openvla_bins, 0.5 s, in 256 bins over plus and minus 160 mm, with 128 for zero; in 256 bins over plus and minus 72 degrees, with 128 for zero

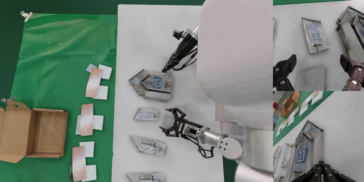R 165 -120 1010, -56 67 50, 6 -56 82, 0. L 144 146 931, -60 -17 78, 33 -94 4, 94. Camera 990, 0 -18 -98

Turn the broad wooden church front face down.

130 122 110 122 128 128 75 56 39 146 127 127 153 215
